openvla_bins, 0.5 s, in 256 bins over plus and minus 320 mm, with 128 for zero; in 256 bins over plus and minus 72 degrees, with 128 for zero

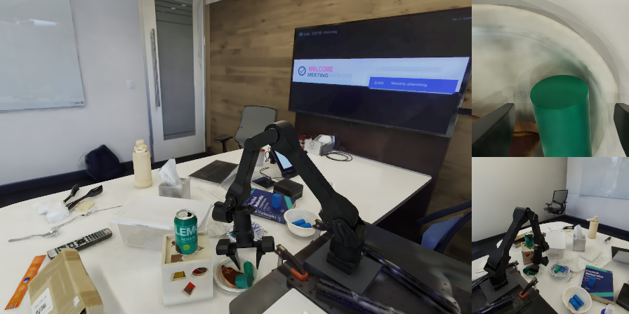R 41 359 824, 13 98 14, 98 -11 -14, 54. Camera 636, 4 -94 -33

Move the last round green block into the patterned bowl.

128 128 128 129 128 129 33
